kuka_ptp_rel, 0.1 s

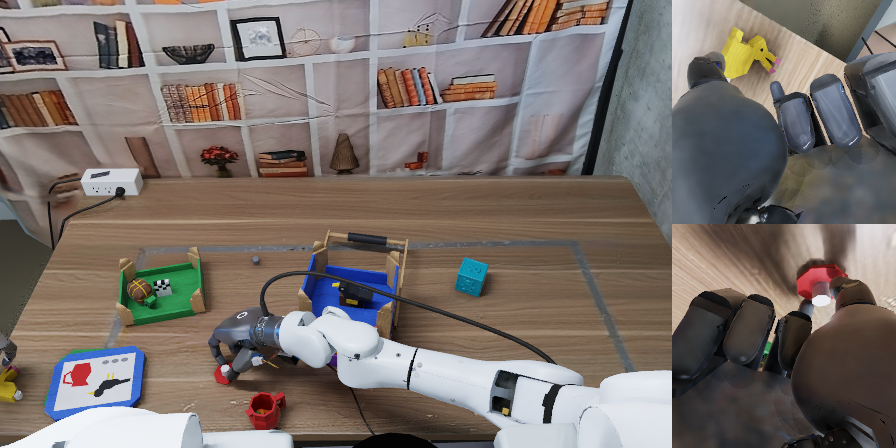R joints -22 -13 -74 -87 -42 -16 23, 428 248 23, -9 21 -97, -89 -46 -2, 23, tips -59 -147 230, -57 -178 229, -28 -136 138, -7 -141 132, 7 -152 120. L joints 43 86 38 -51 62 -45 36, 404 669 64, 5 34 -94, 99 -17 -1, 54, tips -71 135 223, -71 200 222, -32 148 126, -15 158 120, 5 162 111. Camera -182 47 963, 73 -2 -68, -4 -100 -1

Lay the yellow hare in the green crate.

R: GRIP(25.0)
L: PTP_REL {A1 -0.49, A2 -0.65, A3 0.15, A4 0.63, A5 0.71, A6 -0.06, A7 0.30}
L: GRIP(57.1)
